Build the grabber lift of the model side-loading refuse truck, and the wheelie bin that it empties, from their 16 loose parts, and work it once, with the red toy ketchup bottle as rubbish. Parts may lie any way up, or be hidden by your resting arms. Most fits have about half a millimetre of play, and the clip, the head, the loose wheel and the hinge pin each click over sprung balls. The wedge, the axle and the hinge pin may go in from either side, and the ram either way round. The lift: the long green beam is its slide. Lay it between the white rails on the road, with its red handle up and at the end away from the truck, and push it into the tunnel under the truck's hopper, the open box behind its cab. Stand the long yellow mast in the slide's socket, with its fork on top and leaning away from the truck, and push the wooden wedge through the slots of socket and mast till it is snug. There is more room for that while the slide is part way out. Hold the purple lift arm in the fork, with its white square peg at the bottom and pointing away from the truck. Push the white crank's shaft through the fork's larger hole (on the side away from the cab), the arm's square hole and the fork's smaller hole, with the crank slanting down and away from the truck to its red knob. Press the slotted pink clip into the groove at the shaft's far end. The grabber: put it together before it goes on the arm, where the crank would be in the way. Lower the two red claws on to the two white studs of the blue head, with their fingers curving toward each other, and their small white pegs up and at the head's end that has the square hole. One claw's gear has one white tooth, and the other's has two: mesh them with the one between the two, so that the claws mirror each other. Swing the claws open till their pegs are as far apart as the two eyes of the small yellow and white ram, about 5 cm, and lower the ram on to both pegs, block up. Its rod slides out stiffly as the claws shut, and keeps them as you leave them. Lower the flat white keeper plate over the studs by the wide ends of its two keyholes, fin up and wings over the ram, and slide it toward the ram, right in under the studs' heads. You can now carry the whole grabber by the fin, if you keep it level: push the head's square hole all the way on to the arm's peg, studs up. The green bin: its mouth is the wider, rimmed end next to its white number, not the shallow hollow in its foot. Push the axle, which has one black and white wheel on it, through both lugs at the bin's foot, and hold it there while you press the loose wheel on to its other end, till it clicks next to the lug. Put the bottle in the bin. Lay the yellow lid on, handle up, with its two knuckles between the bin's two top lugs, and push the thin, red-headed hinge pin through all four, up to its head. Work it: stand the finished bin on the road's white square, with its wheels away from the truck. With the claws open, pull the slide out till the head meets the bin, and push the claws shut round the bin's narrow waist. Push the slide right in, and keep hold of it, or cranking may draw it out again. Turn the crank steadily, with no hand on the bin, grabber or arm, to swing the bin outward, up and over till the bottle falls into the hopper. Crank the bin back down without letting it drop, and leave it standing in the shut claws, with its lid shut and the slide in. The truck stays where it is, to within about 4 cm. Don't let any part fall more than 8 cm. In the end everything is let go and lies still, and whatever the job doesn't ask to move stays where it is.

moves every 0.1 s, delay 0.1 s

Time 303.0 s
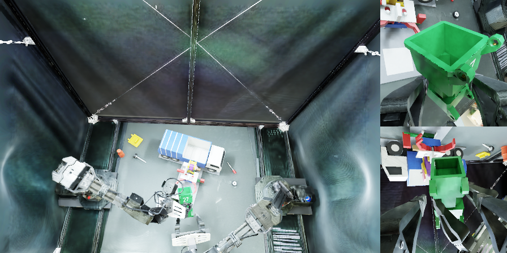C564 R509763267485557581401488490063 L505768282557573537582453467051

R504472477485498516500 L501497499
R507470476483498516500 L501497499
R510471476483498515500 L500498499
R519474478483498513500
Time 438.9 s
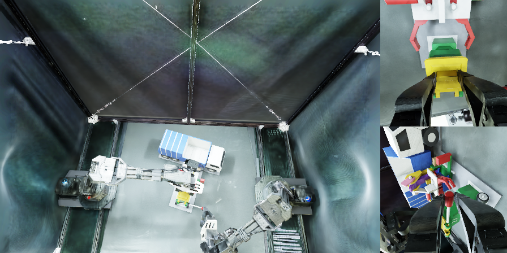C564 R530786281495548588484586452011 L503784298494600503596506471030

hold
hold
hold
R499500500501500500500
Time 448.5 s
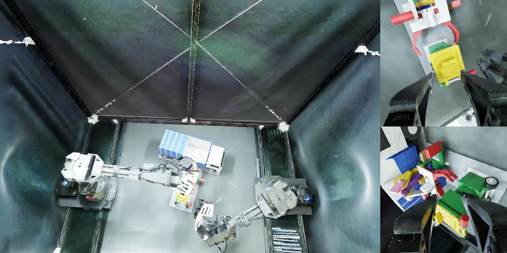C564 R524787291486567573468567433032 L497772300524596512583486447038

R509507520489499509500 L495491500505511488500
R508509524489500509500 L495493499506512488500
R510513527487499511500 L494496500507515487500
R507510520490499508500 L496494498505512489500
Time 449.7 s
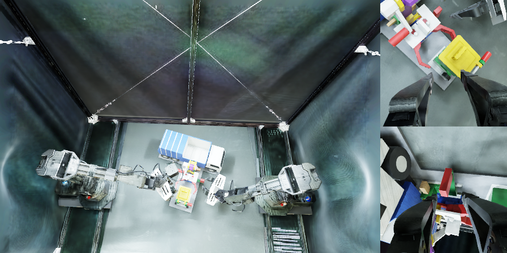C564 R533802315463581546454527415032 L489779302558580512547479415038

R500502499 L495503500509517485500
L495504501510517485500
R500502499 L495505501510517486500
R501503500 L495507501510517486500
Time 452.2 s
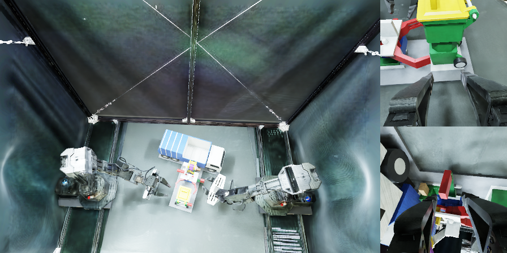C564 R533802315462581545455526415032 L483802304588542478475503403038

L503498501
L503497501
L502499500
hold
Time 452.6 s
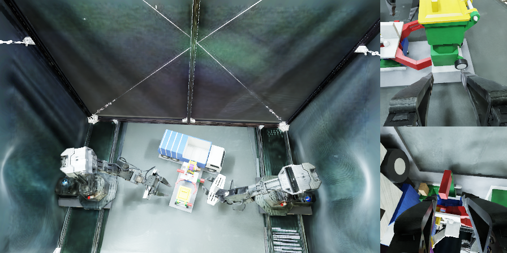C564 R533802315462581545455526415032 L484802304589541479475503403038

hold
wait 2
R499503502500500499496
R497505505
R494510507
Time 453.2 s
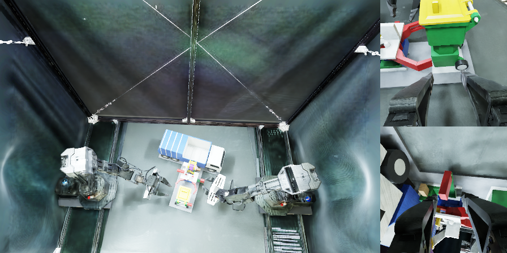C564 R533804316463581545455526415029 L484802304589541479475503403038

R492512508
R491512507
R493507504
R495505503
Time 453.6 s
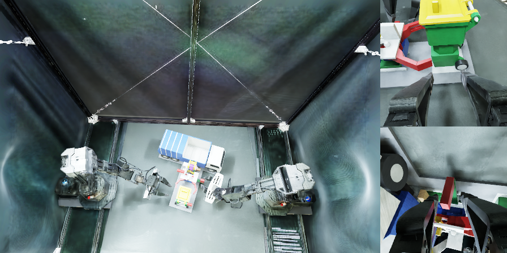C564 R531808318463582545455527415029 L484802304589541479475503403038

R495505503
R494505504
R494505504
R494505504
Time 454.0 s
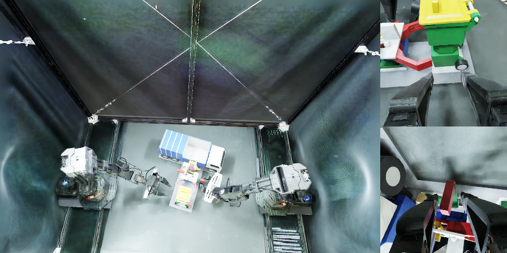C564 R530810319463582545455527415029 L484802304589541479475503403038

R494505503
R496503503
R497500502
R498498501
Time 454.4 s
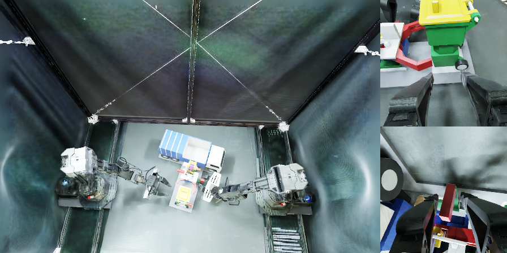C564 R529812320463581545455527415029 L484802304589541479475503403038

R498498500
R498499500
R498499500
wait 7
R500499500500501501494 L500500500500500500461
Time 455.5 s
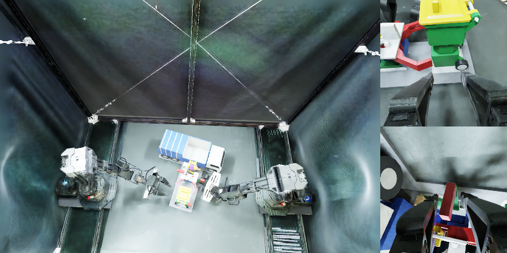C564 R529811320463581545455526415029 L484802304589541479475503403038

R500500500500500500494 L499500500500500500461
R500500499500500500487 L499500500500500500476
R501500500500500500487
R500500499500500500492
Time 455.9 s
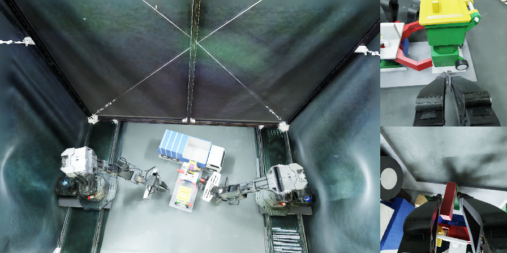C564 R529811320463581545454526415018 L484802304589541479475503403000

R500500499500500500494
R500500499500500500494
R500500499500500500494
R500500499500500500504
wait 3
R499500493
R497500487
R495500482
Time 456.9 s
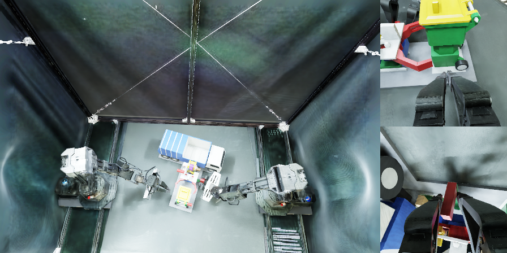C564 R529811320464581546453527416018 L484802304589541479475503403000

R493500477
R491500472
R491500467498496501500
R490500467498495502500
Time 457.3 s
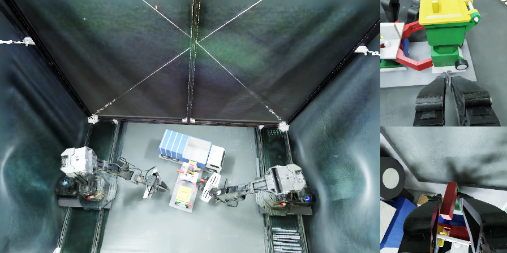C564 R529811320467581549449529419019 L484802304589541479475503403000

R489499463498494502500
R490500468498494501500
R494500480
R496500488
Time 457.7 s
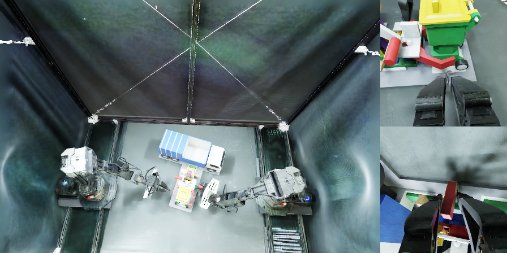C564 R526811311464581546453527416018 L484802304589541479475503403000

R495500487
R496501487
R495500484
R494500482
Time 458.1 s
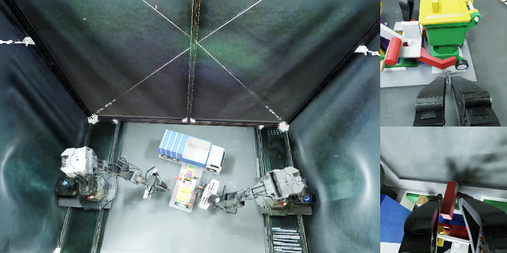C564 R526811311465581547452528417018 L484802304589541479475503403000

R494500482499497501500
R494500481499496501500
R495500481499496502500
R494500481499496502500
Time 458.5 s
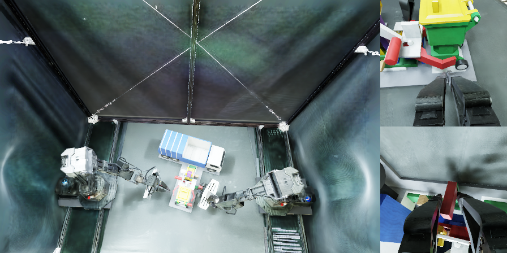C564 R526811311466581548451529418019 L484802304589541479475503403000

R495500481498496502500
R495500481498496501500
R495500481498495501500
R494499481498495502500
R494500481498496502500
R494500481498495501500
R494500481498495502500
R494499481498495502500
R494500481498496502500
R494500481498495502500
R496500487499498501500
R497500493500500500500
R497500493
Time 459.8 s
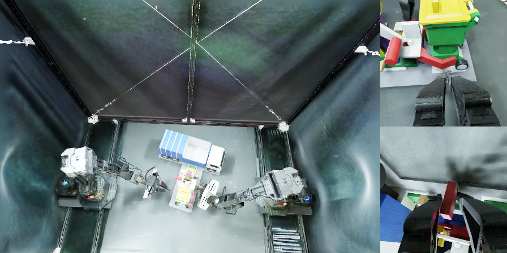C564 R526811311466580549450529418019 L484802304589541479475503403000

R496500490
R495500486
R494499483
R494500481
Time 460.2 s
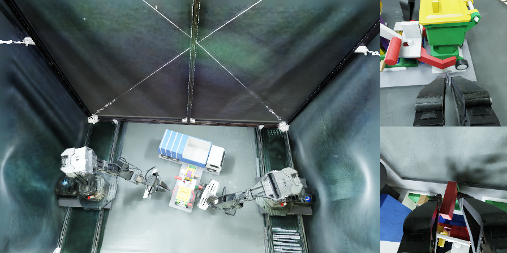C564 R526811311468580550449530420020 L484802304589541479475503403000

R494500481499497501500
R493499478499496501500
R492500475499496502500
R491499475498495502504
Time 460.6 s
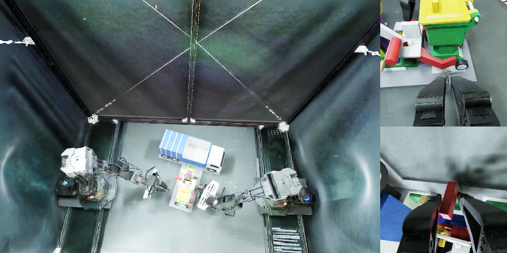C564 R526811311469580552447531421020 L484802304589541479475503403000

R492500475498495502500
R492500475498495502500
R492499475498494502500
R492500475498494502500
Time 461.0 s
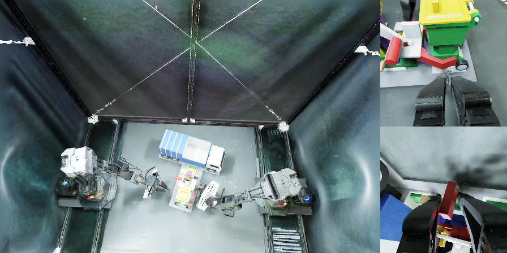C564 R526811311470580552447532421021 L484802304589541479475503403000

R492500475498494502500
R492500476498494502500
R492500475497494502500
R492500476498494502500
R492500476498494502500
R492500476498494502500
R492500476498494502500
R492500476498494502500
R492500475497494502500
R500500500500500500500
hold
R499500498
R499500497
R498500493
R497500488
R496500486
R495500484
R494500481
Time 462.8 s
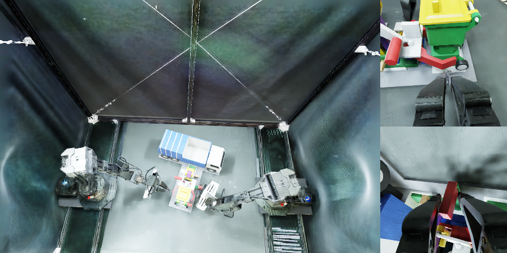C564 R526811311472579554445533423021 L484802304589541479475503403000

R494500479499497501500
R493500476499497501500
R492500473498496502500
R492500471498495502500
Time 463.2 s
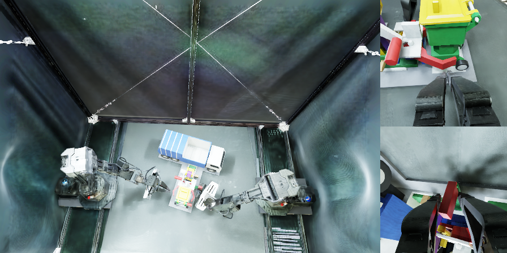C564 R526811311474579555444534425022 L484802304589541479475503403000

R491500468498494502500
R491500469498494502504
R492500470498494502500
R493500471498493502500
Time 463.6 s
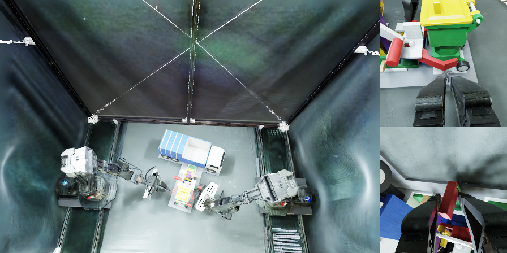C564 R525811311474579556443534425022 L484802304589541479475503403000

R493500471498493502500
R493500471498493502500
R493500470498493502500
R493500471498493502500
R493500471498493502500
R493500471498493502500
R493500471498493502500
R493500471498493502500
R493500471498493502500
R493500471498493502500
R500500500500500500500
hold
R500500498
R500500497
R498501493
R496501489
R496501486
R495501484
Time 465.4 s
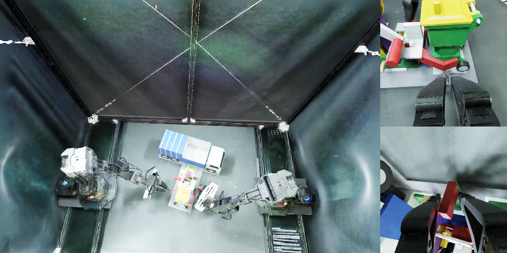C564 R525811310476579557441535427023 L484802304589541479475503403000

R495501482
R494501479499497501500
R493501476499497501500
R492501474499496501500
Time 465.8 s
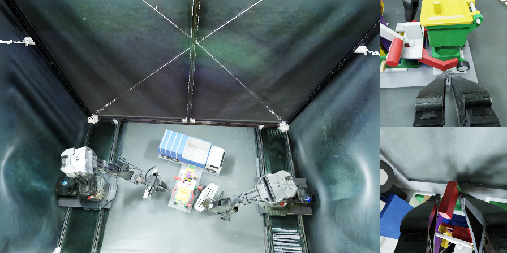C564 R525811310478579558440536428024 L484802304589541479475503403000

R491501471499495501500
R491501470498494502500
R491501467498494502500
R491501466498493502500
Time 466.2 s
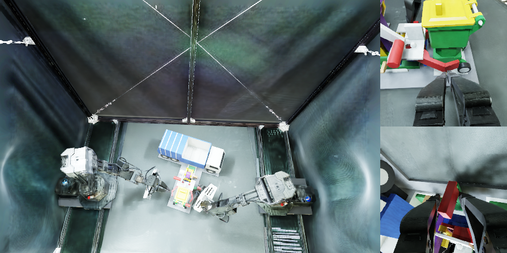C564 R525811310479578559439536430024 L484802304589541479475503403000

R492501466498493502504
R493501467498493501500
R493501468498493501500
R494501468498492502500
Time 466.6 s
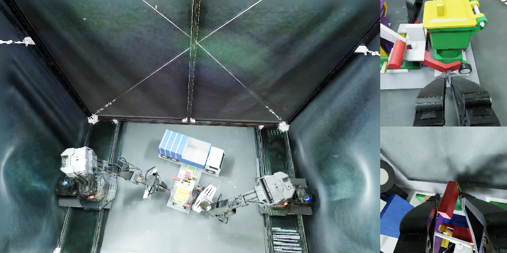C564 R524811309480578559438537431024 L484802304589541479475503403000

R494501468497492502500
R494501468498492502500
R494501468498492502500
R494501469498492502500
R494501469497492501500
R495501469497492501500
R494501469497492502500
R494501468497492502500
R494501469497492502500
R494501469498492502500
R500500500500500500500
hold
R500500497
R499500497
R499500497500499500514
R499500497500499500509
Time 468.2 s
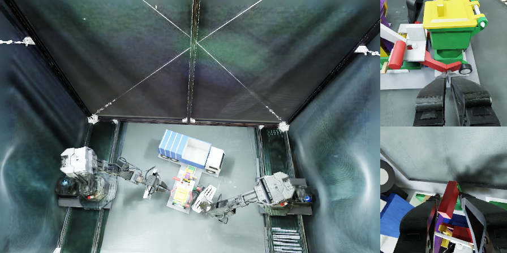C564 R524811309480578559438537430031 L484802304589541479475503403000

R499500497
hold
hold
hold
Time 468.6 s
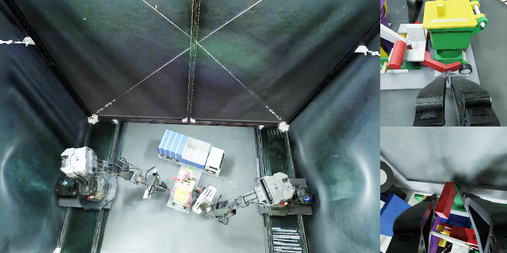C564 R524811308479578559438536430033 L484802304589541479475503403000

R501501502497496502500
R501502502494491503500
R503502502492488504500
R504501502491487504500
R506501503491487504500
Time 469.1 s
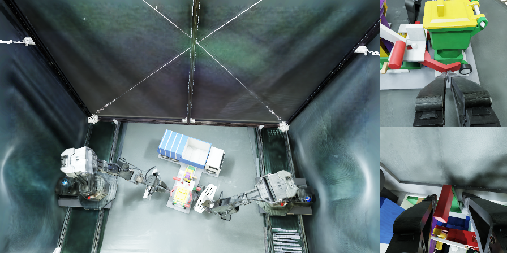C564 R524813308468582547448526419033 L484802304589541479475503403000

R506501504492487504500
R506500503495492503500
R505500503498497501500
R505500502
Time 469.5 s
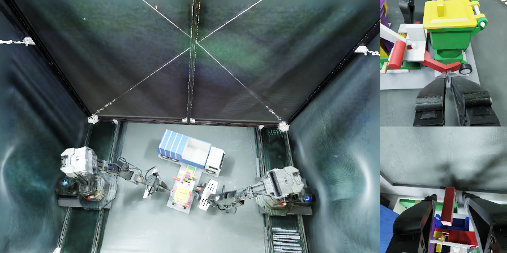C564 R524813308461584539454519413033 L484802304589541479475503403000

R504499503
R505499503
R504499503
R503500502
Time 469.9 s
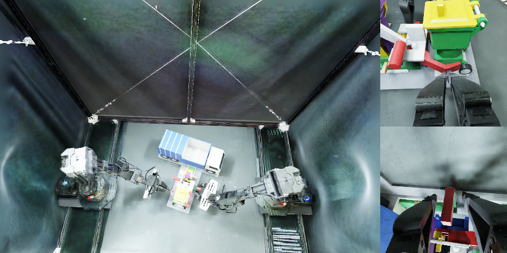C564 R525813308461584538455519413033 L484802304589541479475503403000

R502500501
hold
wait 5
R499499497500500500494
R497498495500500500494
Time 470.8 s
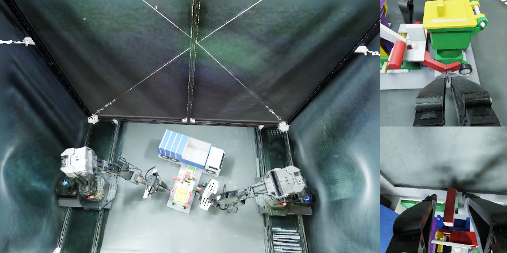C564 R525813309462584539455519413031 L484802304589541479475503403000

R495497493500500500492
R493497489500499501495
R492496490
R492497490
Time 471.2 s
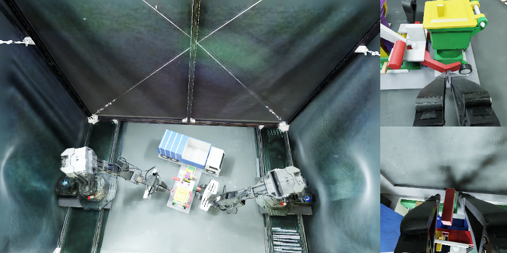C564 R525812307462584539455520413023 L484802304589541479475503403000

R492497490
R493498490
R492498488
R491498486
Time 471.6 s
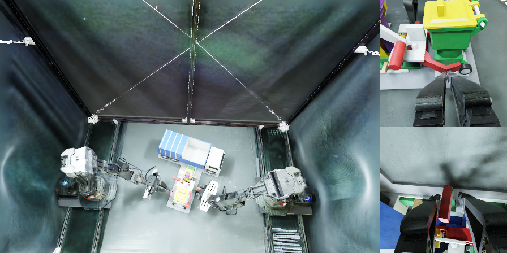C564 R525812307462584540453520414023 L484802304589541479475503403000

R491499485
R492499485499497501500
R492499485499497501500
R492499485499497501500
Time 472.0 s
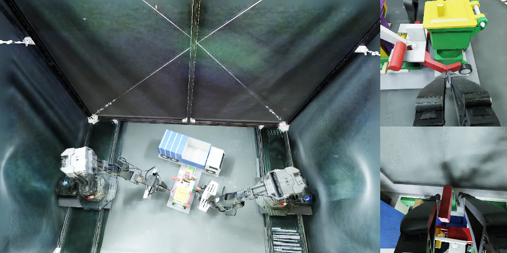C564 R525811307463584541452521415023 L484802304589541479475503403000

R491499485499496501500
R492500485499496501500
R492499486499496502500
R492499486499496502500
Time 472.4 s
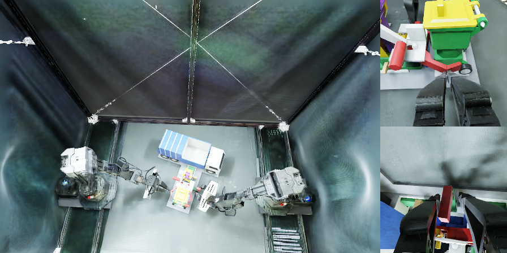C564 R524812307464584541452521415024 L484802304589541479475503403000

R492499486499496502500
R493499487499497502500
R493499487499497502500
R493499487499497502500
R493499487499496501500
R493499487499496501500
R493499487499497501500
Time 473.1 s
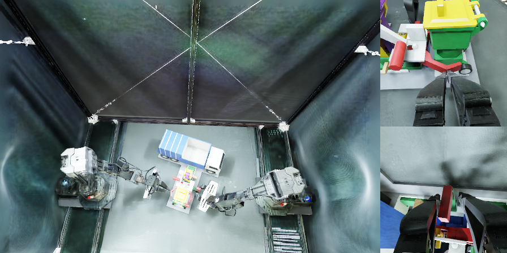C564 R524812306463584540453521414024 L484802304589541479475503403000

R493499488499497502500
R495499491
R497499496
R497499497
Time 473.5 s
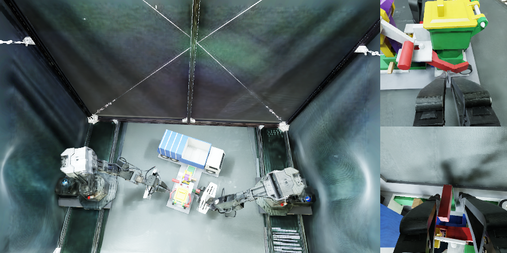C564 R523812305462584539454520413024 L484802304589541479475503403000

R497499497
R497499497
R497499497
R497499497
R497499497
R497499497
R497499497
R497499497
R497499497 L503501498499503499500
R497499497 L506503495499506497500
R497499497 L509503495499505498500
R497499497 L509502494
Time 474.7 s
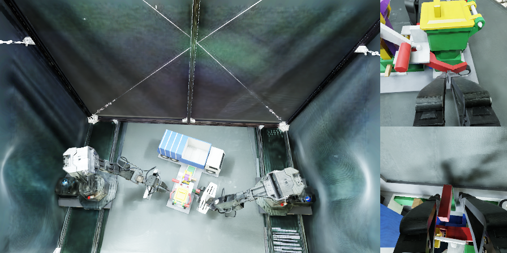C564 R523812305462584539454520413024 L485802303588539475471503404000

R497499497 L508501492
R497499497 L509501490
R497499497 L509501490
R497499497 L510501490
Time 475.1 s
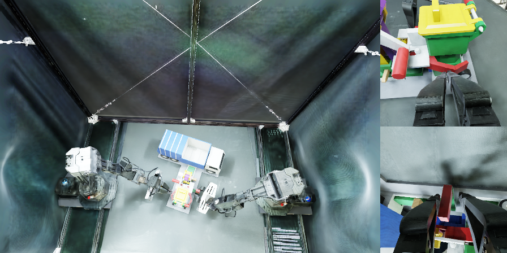C564 R523812305462584539454520413024 L487802301588539474471503404000

R497499497 L510501491
R497499497 L511501492
R497499497 L511501493
R497499497 L510501494
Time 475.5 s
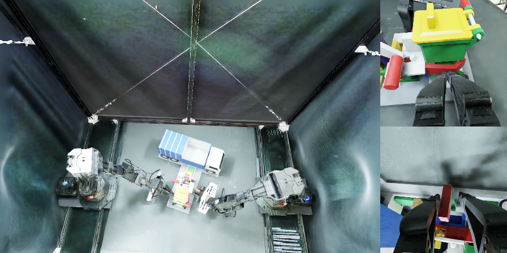C564 R523812305462584539454520413024 L490802299588539474471503404000

R497499497 L510501495
R497499497 L510500495
R497499497 L508500497
R497498497 L506500497
